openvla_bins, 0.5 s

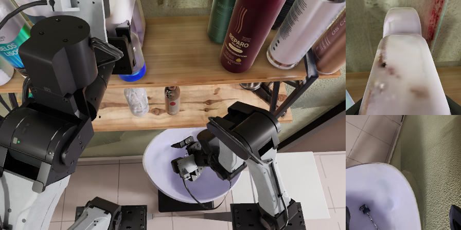R 21 160 894, -73 13 67, -29 -95 -13, 97. L -110 -154 428, 7 -77 63, 100 3 -8, 56. Camera 783, 0 -38 -93

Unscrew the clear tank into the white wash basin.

131 111 83 122 99 147 255 130 137 126 115 150 113 38
